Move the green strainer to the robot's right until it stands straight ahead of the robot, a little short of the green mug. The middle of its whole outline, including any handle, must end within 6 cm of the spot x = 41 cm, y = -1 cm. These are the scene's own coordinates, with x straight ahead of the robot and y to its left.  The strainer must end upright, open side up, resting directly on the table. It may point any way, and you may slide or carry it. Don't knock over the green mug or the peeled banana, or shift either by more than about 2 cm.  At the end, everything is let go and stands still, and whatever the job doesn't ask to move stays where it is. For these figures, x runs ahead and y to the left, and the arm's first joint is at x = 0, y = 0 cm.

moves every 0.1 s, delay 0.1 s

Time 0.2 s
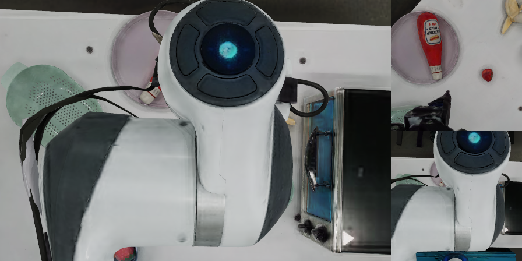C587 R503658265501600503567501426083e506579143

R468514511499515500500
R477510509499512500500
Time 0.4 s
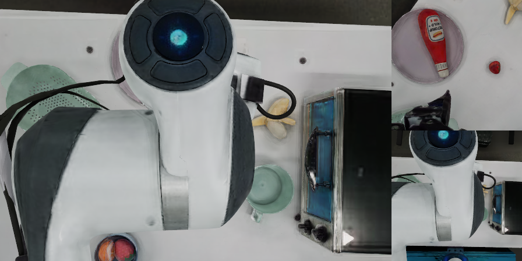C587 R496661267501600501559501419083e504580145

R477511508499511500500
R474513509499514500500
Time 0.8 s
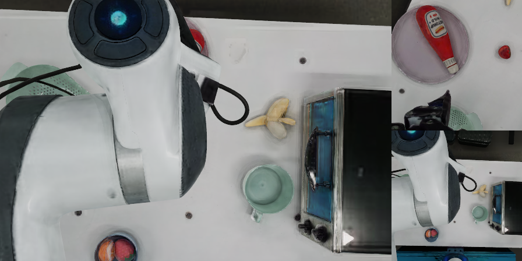C587 R485667270501600500543499410083e503581150

R475513509499514500500
R476513508499511500500
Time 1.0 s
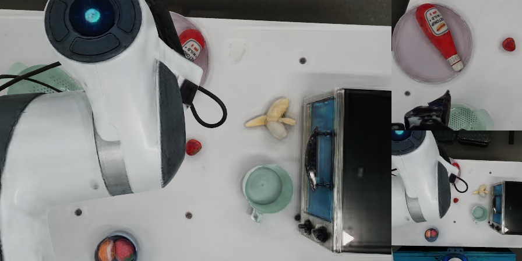C587 R480669272500600499534499406083e501583153

R475515509499511500500
R477515508499514500500
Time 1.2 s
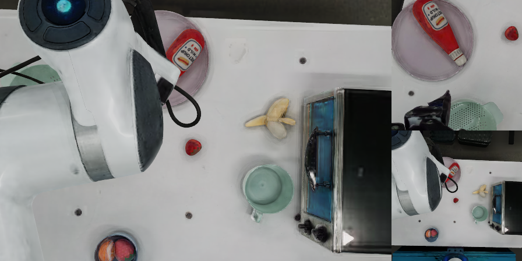C587 R475673273500600498526498404083e500584156

R477514507499512500500
R475517509500512500500
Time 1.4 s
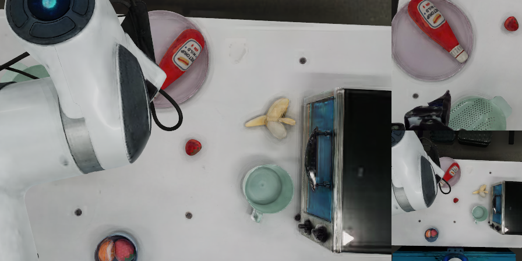C587 R470676274500600497517497401083e499585158

R477517508500514500500
R479515507499511500500
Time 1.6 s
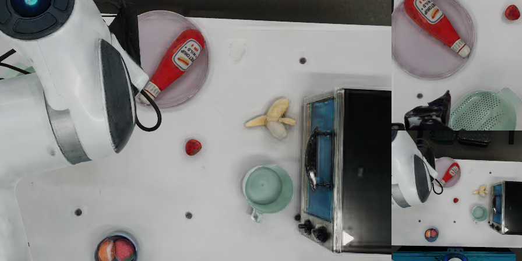C587 R465679276500600497507497400083e497587161

R477518508499511500500
R478518509499514500500
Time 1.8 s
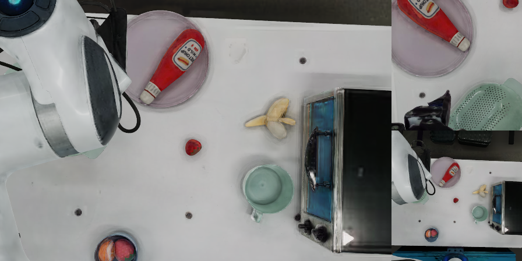C587 R461683277499600496499496400083e496589164

R479517506499512500500
R479519507499511500500
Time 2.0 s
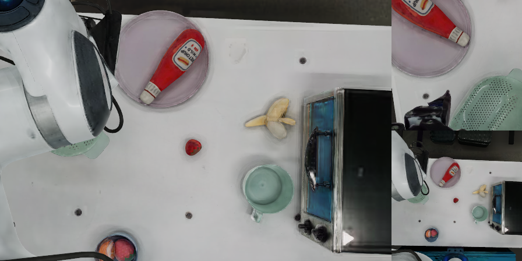C587 R456687278499600495489495401083e494591167

R480520508500514500500
R481520507500512500500
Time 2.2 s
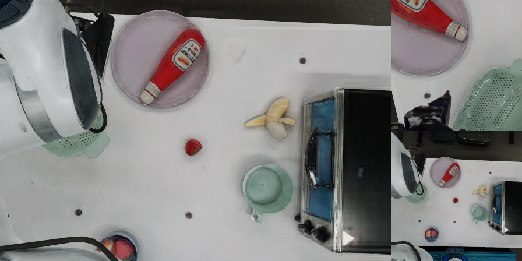C587 R452691280498600495480495402083e492593169

R479522507499511500500
R481522507499513500500
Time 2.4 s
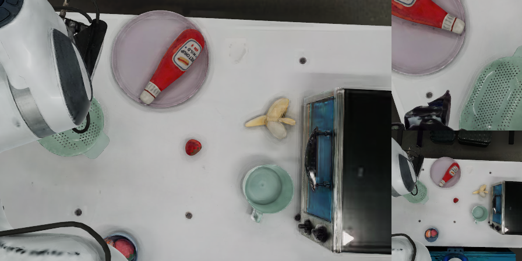C587 R448696281498600495472494404083e490596172

R482521507499512500500
R482524506500512500500
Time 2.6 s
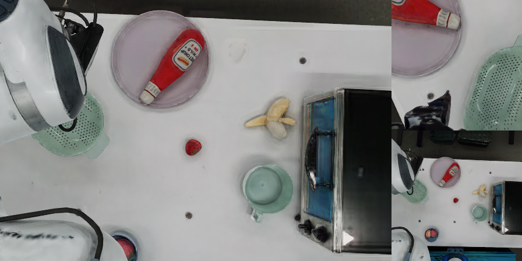C587 R444701282497600494463493407083e488599174

R484521506500512500500
R484523506499511501500
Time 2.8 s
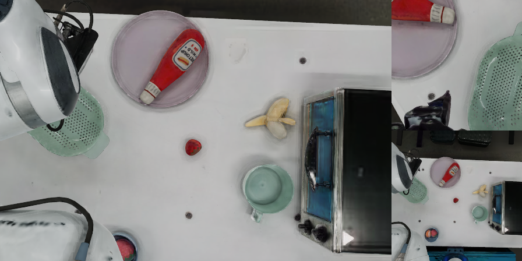C587 R441705283497600494455493411083e486601176

R489514504499506500500
R493510504500505500500
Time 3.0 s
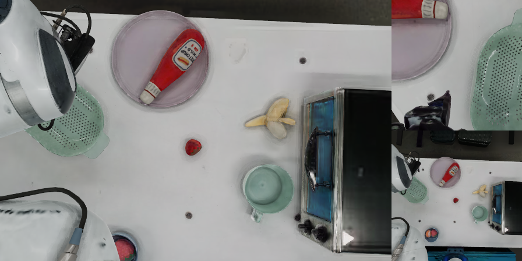C587 R437710284496600493449492414083e485604178

R495508502500506500500
R493512502500506500500
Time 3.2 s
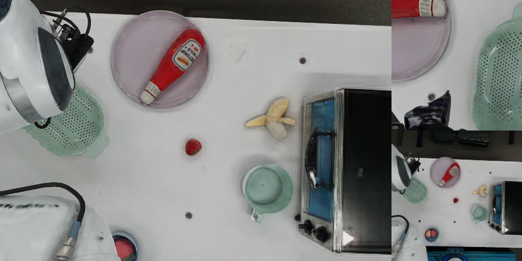C587 R436712284496600494446492416083e484605179

R494512503500505500500
R495507503500503500500
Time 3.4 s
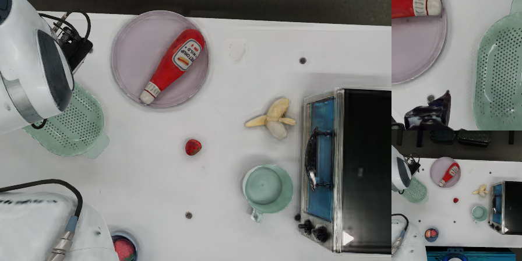C587 R435715285496600494442492419083e483607180

R495505501500503501500
R496506501500503501500
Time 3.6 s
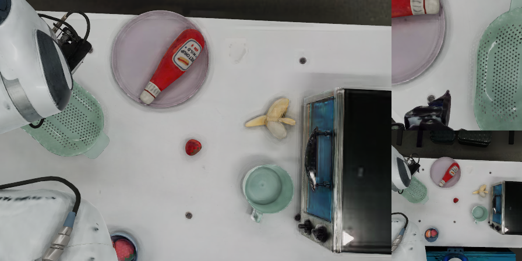C587 R434716285496600493441492420083e483608181

R496507502500503500500
R496507502500503500500e490505500
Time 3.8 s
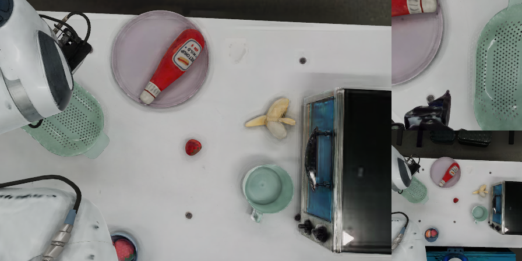C587 R434717285495600493439492421083e482608181

R496504502e489504499
R498501501
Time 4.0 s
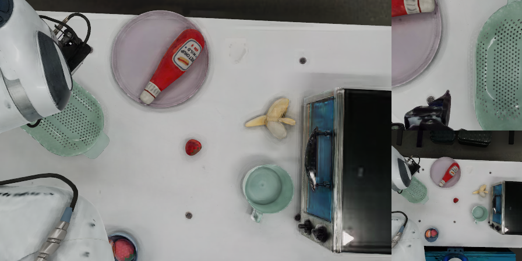C587 R433719285495600493437492422083e481609181

hold
hold
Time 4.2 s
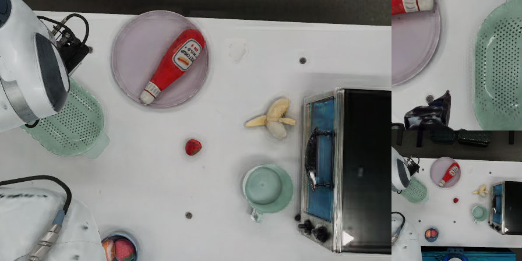C587 R433719285495600494437492423083e479609181

hold
R498499499
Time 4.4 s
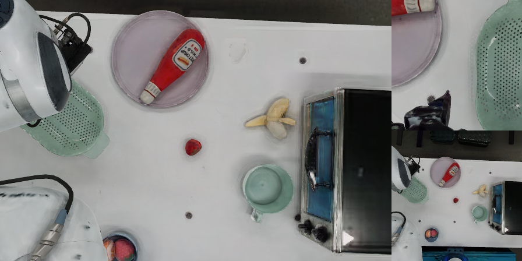C587 R433719285495600494437492423083e480609181

hold
hold
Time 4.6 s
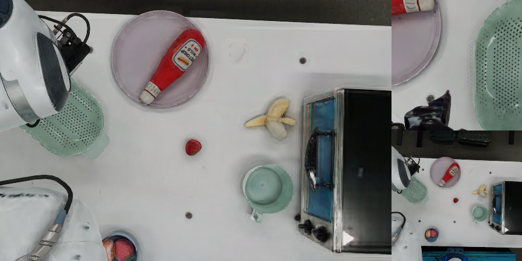C587 R433719285495600494437492422083e479609181

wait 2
R500511500500500500495
R500523500500501500495
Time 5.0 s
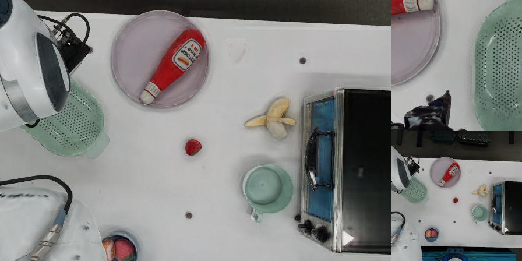C587 R433719285495600494437492422083e479609181

R500535501500501500487
R500538502500501500492
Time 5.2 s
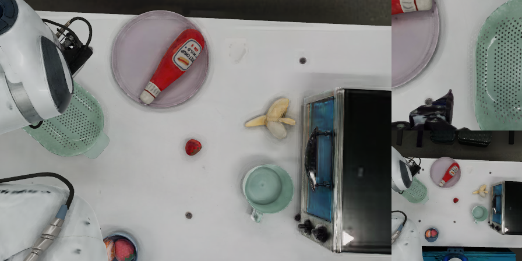C587 R433725285495600493437491423078e479611182

R499527502500500500492
R499527502500500500493e490513504
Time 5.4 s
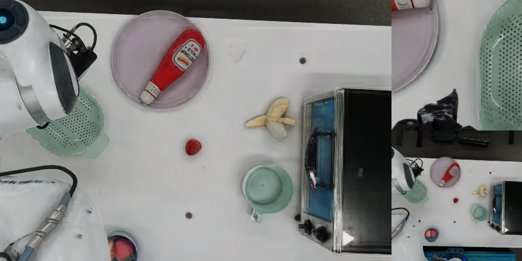C587 R433732285495600493436491423070e478614183

R499530501500500500493e489515504
R499525502501500499495
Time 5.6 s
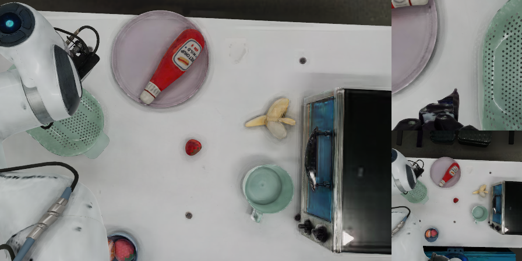C587 R433737285495600493436491423065e477616184

R498522502501500500496
R501518502500500500495
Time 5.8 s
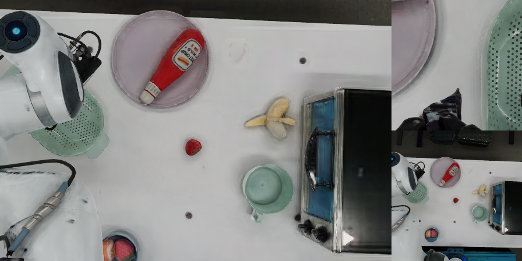C587 R433743285495600493436492423063e475619185

R501520501500500500494
R498520502
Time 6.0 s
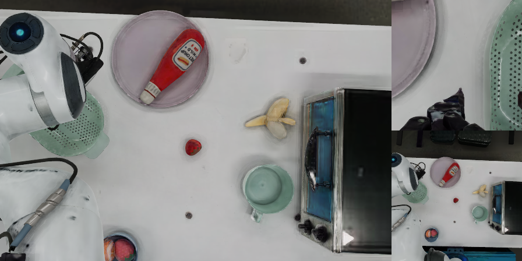C587 R433747285495600493436491423058e475620186

R497507501500500500460
R499500501500500500460
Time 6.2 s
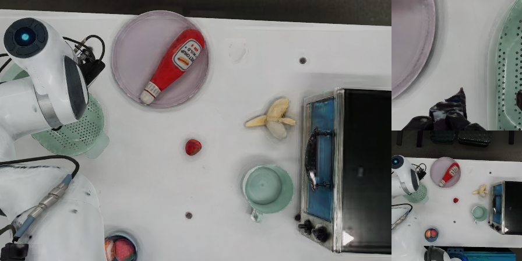C587 R433751285495600493436492423054e474622187

R500499501500500500460
R500500500500500500460
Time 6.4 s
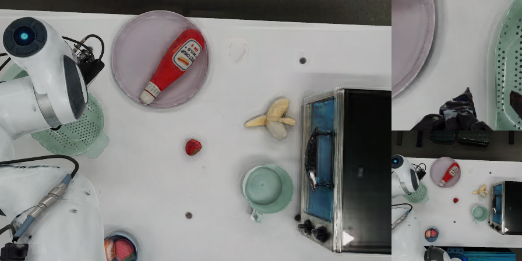C587 R433750285495600493436492423037e474622187

R500500500500500500468
R500500500500500500477
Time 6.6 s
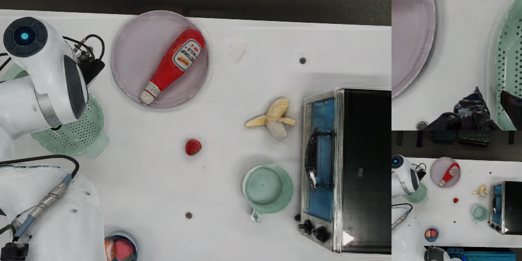C587 R433750285495600493436492423018e474622187

R499500500500500500487
R499500500
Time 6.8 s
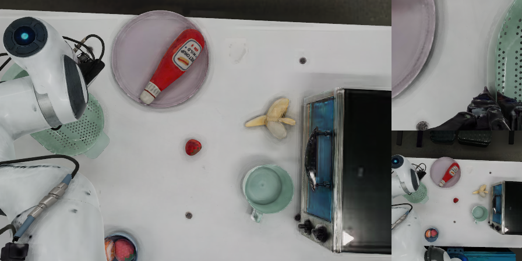C587 R433750285495600493436492423004e474622187

R500500500
R500500500
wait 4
R500496501
R500492501
R500484500e496492494
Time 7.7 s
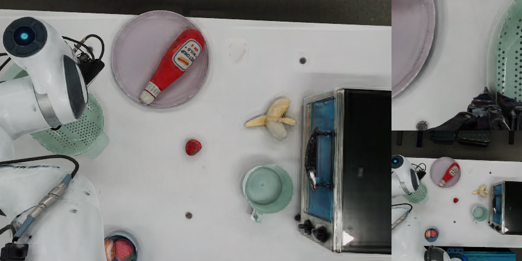C587 R433750285495600493436492423003e474622187

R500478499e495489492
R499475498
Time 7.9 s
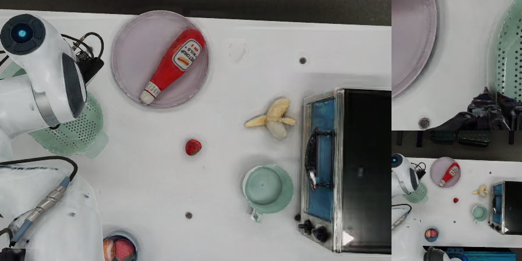C587 R433746286495600493436492424003e474621186

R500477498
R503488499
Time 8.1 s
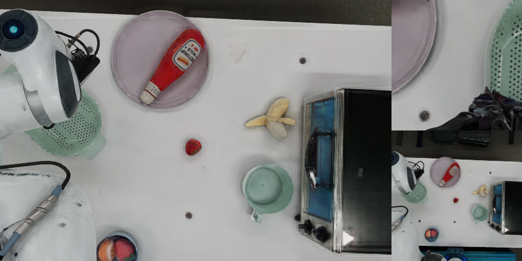C587 R432741285495600493436492423001e473618184

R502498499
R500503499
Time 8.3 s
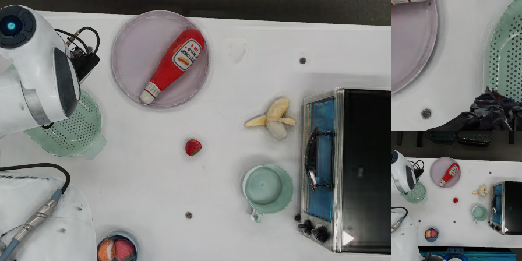C587 R433739285495600493436491424000e474617184

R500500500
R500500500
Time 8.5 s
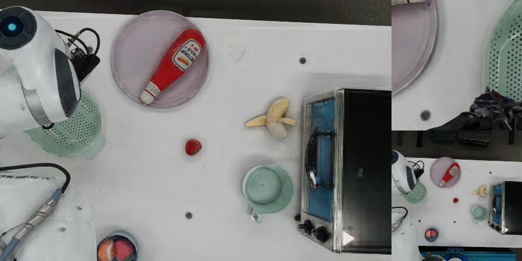C587 R433739285495600493436491424000e474617184

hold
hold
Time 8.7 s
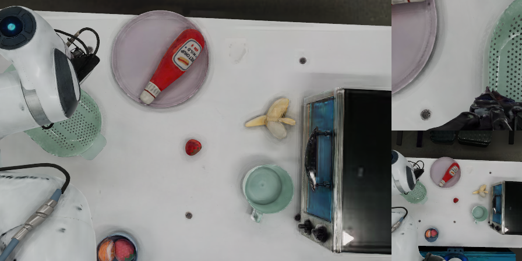C587 R433739285495600493436491424000e474617184

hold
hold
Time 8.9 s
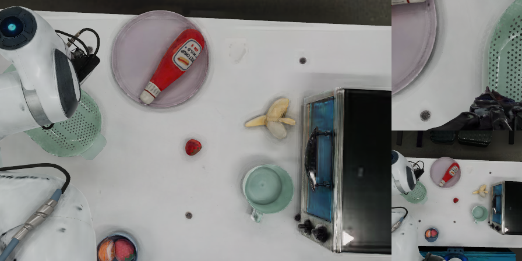C587 R433739285495600493436491424000e474617184

R500500500500500500540
R500500500500500500540
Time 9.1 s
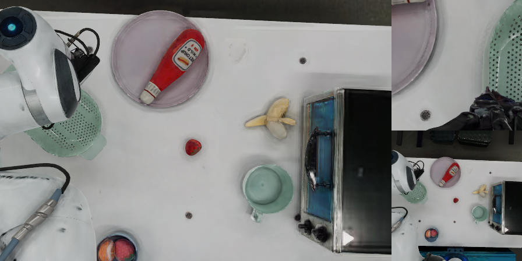C587 R433739285495600493436492423002e474617184

R500500500500500500540
R500500500500500500540
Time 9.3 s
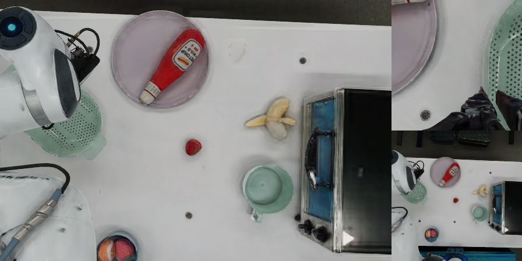C587 R433739285495600493436492423017e474617184

R500500500500500500534
R500500500500500500525
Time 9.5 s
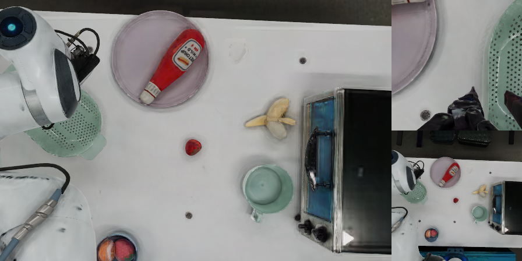C587 R433739285495600493436492423036e474617184

R500500500500500500515
R500500500500500500506
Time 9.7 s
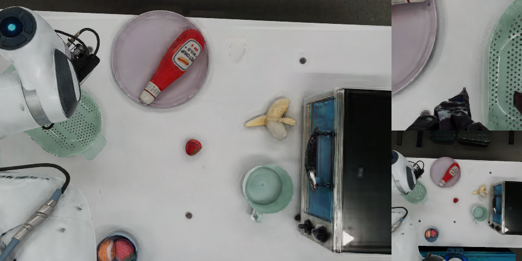C587 R433739285495600493436492423053e474617184

hold
hold
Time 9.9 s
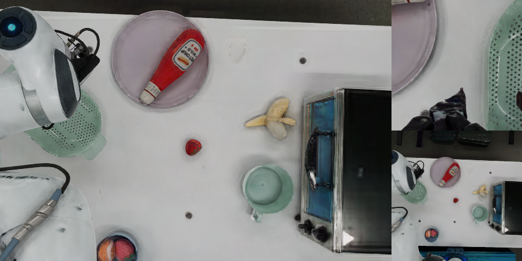C587 R433739285495600493436492423056e474617184

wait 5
R499507499500502500500
R498513499500504500500
